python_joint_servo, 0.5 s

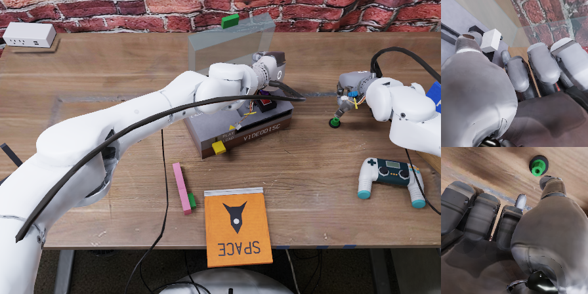R joints 8 -57 -87 -87 -7 -26 17, 673 -303 68, -2 -8 -100, -96 30 0, 30, tips -60 -144 234, -57 -182 234, -28 -144 134, -8 -148 132, 10 -153 129. L joints -13 10 90 -57 87 -12 -10, 748 -65 123, 79 40 -47, 48 -87 5, 37, tips -69 143 219, -69 191 220, -32 146 134, -10 144 129, 6 152 117. Camera 40 13 880, 53 1 -85, 1 -100 0
right.servo_j([0.140, -0.997, -1.523, -1.521, -0.116, -0.459, 0.293])
right.gripper.move(0.030)
right.move_thumb(-0.060, -0.144, 0.234)
right.move_index(-0.057, -0.182, 0.234)
right.move_middle(-0.028, -0.144, 0.134)
right.move_ring(-0.008, -0.148, 0.132)
right.move_little(0.010, -0.153, 0.129)
left.servo_j([-0.234, 0.169, 1.564, -1.002, 1.524, -0.214, -0.182])
left.gripper.move(0.037)
left.move_thumb(-0.069, 0.143, 0.219)
left.move_index(-0.069, 0.191, 0.220)
left.move_middle(-0.032, 0.146, 0.134)
left.move_ring(-0.010, 0.144, 0.129)
left.move_little(0.006, 0.152, 0.117)

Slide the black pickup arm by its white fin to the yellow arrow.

right.gripper.move(0.032)
right.move_thumb(-0.060, -0.145, 0.234)
left.servo_j([-0.233, 0.148, 1.567, -0.950, 1.528, -0.213, -0.155])
left.gripper.move(0.038)
